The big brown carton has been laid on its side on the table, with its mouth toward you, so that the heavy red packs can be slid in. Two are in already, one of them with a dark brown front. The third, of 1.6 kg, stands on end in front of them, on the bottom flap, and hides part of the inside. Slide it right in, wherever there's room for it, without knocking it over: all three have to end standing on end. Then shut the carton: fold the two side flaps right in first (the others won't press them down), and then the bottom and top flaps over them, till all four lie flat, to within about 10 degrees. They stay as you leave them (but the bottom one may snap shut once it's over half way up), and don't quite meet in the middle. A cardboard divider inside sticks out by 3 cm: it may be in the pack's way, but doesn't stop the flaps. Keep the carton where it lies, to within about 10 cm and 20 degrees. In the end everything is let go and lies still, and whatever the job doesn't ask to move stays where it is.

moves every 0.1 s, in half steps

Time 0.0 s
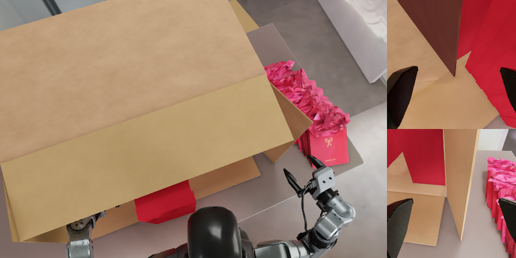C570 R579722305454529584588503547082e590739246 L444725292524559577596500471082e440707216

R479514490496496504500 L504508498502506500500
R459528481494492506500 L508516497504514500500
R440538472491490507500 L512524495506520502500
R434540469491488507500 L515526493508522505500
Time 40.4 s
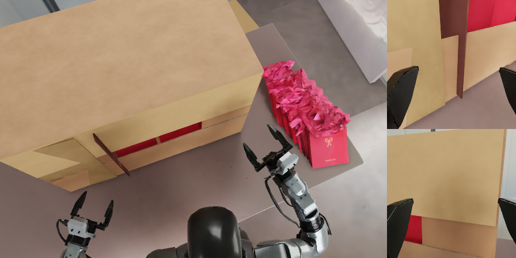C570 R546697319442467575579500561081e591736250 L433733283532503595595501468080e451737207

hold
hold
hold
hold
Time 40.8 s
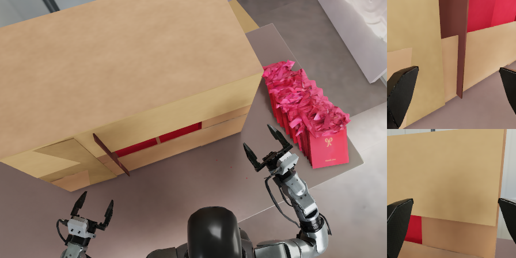C570 R546697319442467575579500561081e591736250 L433733283532503595595501468080e452737207

hold
hold
hold
hold
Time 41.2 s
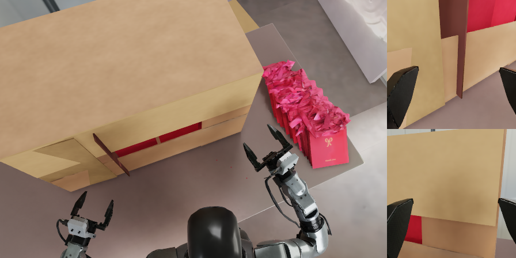C570 R546697319442467575579500561081e591736250 L433733283532503595595501468080e452737207

done
